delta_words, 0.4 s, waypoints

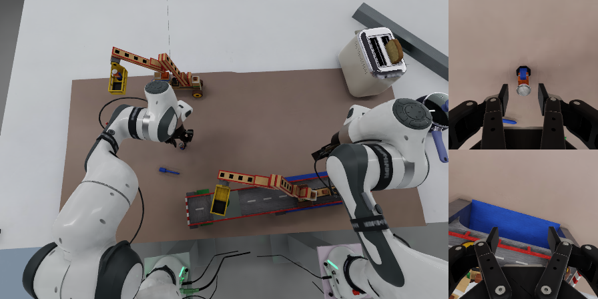R 353 696 155, 0 100 0, 91 0 42, 67. L -185 880 231, 2 97 -26, 100 0 7, 41. Camera 934, 1 97 23, 100 -1 0

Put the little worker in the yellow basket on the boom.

R right 0 tipaway 0 open 1 L right 1 down 6 near 2 tipaway 0 open 1
